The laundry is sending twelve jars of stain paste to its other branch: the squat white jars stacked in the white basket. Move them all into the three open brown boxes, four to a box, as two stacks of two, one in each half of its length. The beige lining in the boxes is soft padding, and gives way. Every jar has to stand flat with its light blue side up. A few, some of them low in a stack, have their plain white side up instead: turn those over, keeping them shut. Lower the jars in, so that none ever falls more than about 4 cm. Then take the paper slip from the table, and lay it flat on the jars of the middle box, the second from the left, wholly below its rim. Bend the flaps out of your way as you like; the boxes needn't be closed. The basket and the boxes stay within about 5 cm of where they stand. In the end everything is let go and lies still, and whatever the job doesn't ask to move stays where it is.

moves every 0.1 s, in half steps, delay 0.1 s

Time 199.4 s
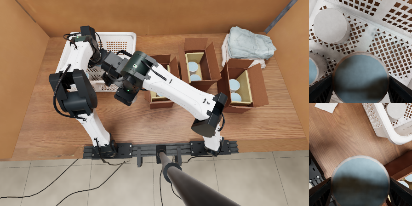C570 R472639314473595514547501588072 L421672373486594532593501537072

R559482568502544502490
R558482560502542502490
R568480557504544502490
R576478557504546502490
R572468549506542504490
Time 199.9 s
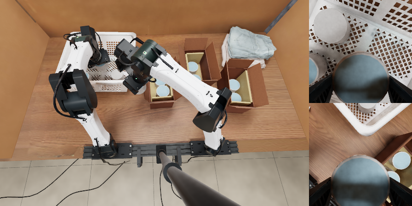C570 R482641326480596517567501574072 L421672373486594532593501537072

R576458551508544505490 L502498500
R582456548508546505490 L504494502
R577458541508542505490 L504492502500502500490
R581460540508544503490 L517466507498510500490
R585462538508544503490 L529440514498520500490
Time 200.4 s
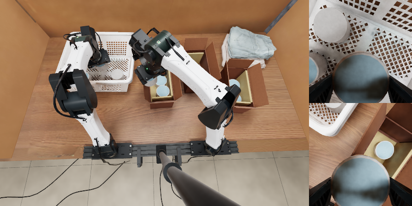C570 R495641336486597521583501555072 L421672372486594530593502537072

R576462533508540503490 L532430530504522502490
R574462529510538503490 L541426537508526501490
R568462521510534503490 L546432525504528500490
R570462521510536503490 L548430525502532500490
R559462518510530503490 L540448525502526500490
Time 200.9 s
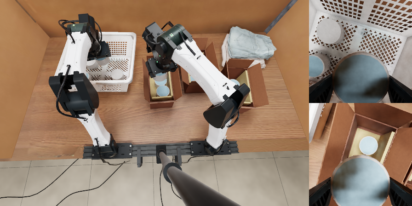C570 R508640342491597523594500535072 L428654373491594532597502522072

R561462516510530503490 L542456525504528500490
R565464513510532503490 L546468521500530500490
R571464515510534503490 L552460520498534500490
R561462514510530501490 L544472525500528500490
R567462513510532501490 L552478524502532500490
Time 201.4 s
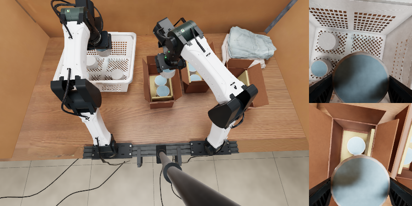C570 R517639345495597524598500519072 L436638375496592538600502505072

R575462513512538503490 L561484516498538500490
R575460515514536503490 L561490516498538500490
R585458512514542501490 L571500517498544500490
R591458512514546501490 L579510512496550500490
R603460509514550501490 L589524510494556502490
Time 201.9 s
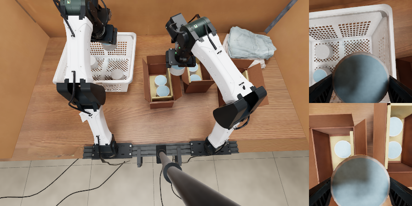C570 R528637348500597526600500501072 L446630374503591541599503485072

R609460504514552501490 L595530509496558500490
R608460496514552501490 L596532503494560500490
R606460493514554499490 L594534497494560500490
R603462489514554499490 L594534495496560500490
R603464487514554499490 L594532491496560500490
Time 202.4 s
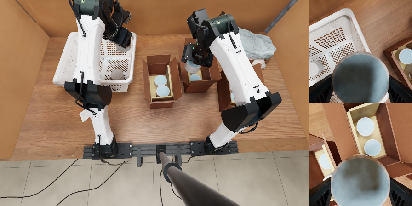C570 R546635349507596527596501471072 L463630373515591538588505452072

R605464481514554499490 L593534485496560500490
R605464477516556497490 L591534480496560500490
R604466471516556497490 L590536474494562500490
R602468469516556495490 L590528470498562498490
R602468465514556495490 L588524464498562498490
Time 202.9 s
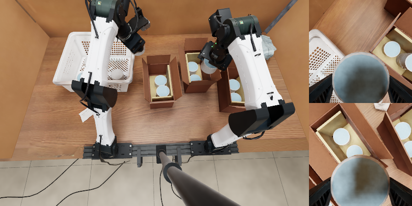C570 R564633346516595526581503442072 L480631369527591531564507424072

R599470461514558495490 L587524458496560498490
R599474457514558495490 L585520454498560496490
R597476453514558493490 L585524450496560496490
R597480449511560491490 L579534450494558496490
R594482445511560491490 L575538455494556496490
